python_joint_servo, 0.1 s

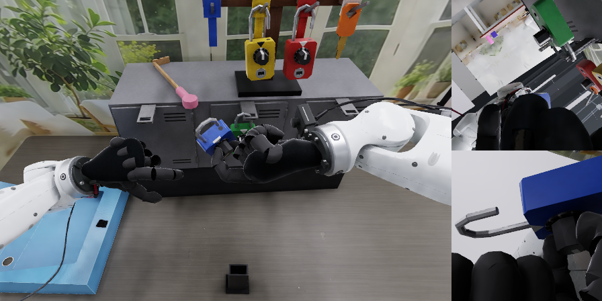R joints -11 -32 -1 -102 -114 20 -57, 409 -8 387, 65 72 -23, 69 -69 -22, 20, tips -31 -139 197, -20 -157 192, -16 -120 109, -5 -119 103, 9 -115 89. L joints 56 -38 -39 -79 84 -29 74, 419 108 288, 8 -73 -68, 15 -67 73, 53, tips -50 140 180, -32 199 181, -9 140 101, 4 137 77, 16 137 66. Camera 78 -9 697, 73 0 -69, 0 -100 0
right.servo_j([-0.195, -0.566, -0.023, -1.774, -1.983, 0.357, -0.995])
right.gripper.move(0.020)
right.move_thumb(-0.031, -0.139, 0.197)
right.move_index(-0.020, -0.157, 0.192)
right.move_middle(-0.016, -0.120, 0.109)
right.move_ring(-0.005, -0.119, 0.103)
right.move_little(0.009, -0.115, 0.089)
left.servo_j([0.976, -0.670, -0.676, -1.375, 1.459, -0.512, 1.297])
left.gripper.move(0.053)
left.move_thumb(-0.050, 0.140, 0.180)
left.move_index(-0.032, 0.199, 0.181)
left.move_middle(-0.009, 0.140, 0.101)
left.move_ring(0.004, 0.137, 0.077)
left.move_little(0.016, 0.137, 0.066)

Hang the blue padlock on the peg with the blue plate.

right.servo_j([-0.209, -0.561, -0.005, -1.789, -1.872, 0.311, -0.907])
right.gripper.move(0.000)
right.move_index(-0.020, -0.157, 0.193)
left.servo_j([0.956, -0.628, -0.681, -1.381, 1.549, -0.440, 1.288])
left.gripper.move(0.045)
left.move_thumb(-0.047, 0.143, 0.180)
left.move_index(-0.029, 0.196, 0.180)
